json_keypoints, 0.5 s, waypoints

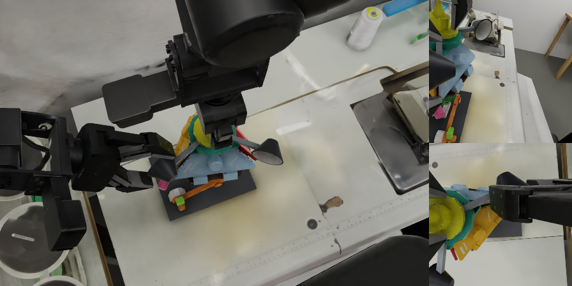R 353 -40 270, 4 1 -100, 99 -10 3, 43. L 336 60 246, -24 -76 -61, -18 65 -74, 65. Camera 148 47 799, 32 -14 -94, -39 -92 0
{"right": {"points": [349.2, -41.8, 390.4, 322.4, -36.9, 269.4, 384.6, -43.4, 271.5]}, "left": {"points": [364.2, 150.6, 319.3, 327.9, 87.3, 215.0, 343.2, 32.3, 277.5]}}

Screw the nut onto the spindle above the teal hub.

{"right": {"points": [360.6, -69.0, 455.7, 343.2, -57.0, 335.7, 384.7, -60.7, 336.6]}, "left": {"points": [367.8, 204.8, 356.9, 328.1, 140.7, 254.1, 359.3, 85.9, 312.0]}}
